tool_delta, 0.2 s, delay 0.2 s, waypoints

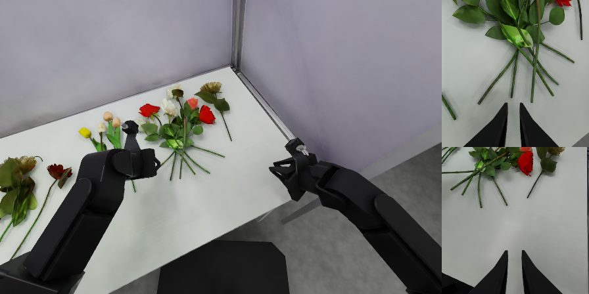R 148 476 209, -54 64 54, 71 0 71, 16. L -178 501 228, 25 88 41, 96 -29 3, 13. Base. Camera 607, 1 87 50, 100 -1 0

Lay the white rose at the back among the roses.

R500500500501501500501 L437452440529504500501
